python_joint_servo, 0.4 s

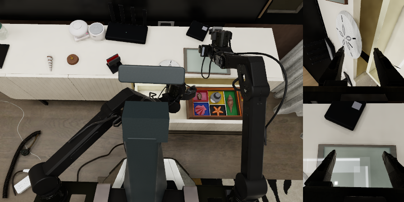R joints 8 120 -93 -10 -10 4, 594 -273 222, 75 -1 -67, -2 -100 0, 90. L joints -55 150 -107 -32 55 81, 433 -93 170, 82 0 -57, -57 -1 -82, 55. Camera -5 -12 1069, 36 0 -93, 3 -100 1
right.servo_j([0.141, 2.086, -1.618, -0.174, -0.177, 0.078])
right.gripper.move(0.090)
left.servo_j([-0.961, 2.615, -1.870, -0.565, 0.952, 1.414])
left.gripper.move(0.055)

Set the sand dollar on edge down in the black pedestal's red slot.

left.servo_j([-0.930, 2.685, -1.916, -0.748, 0.942, 1.550])
left.gripper.move(0.054)
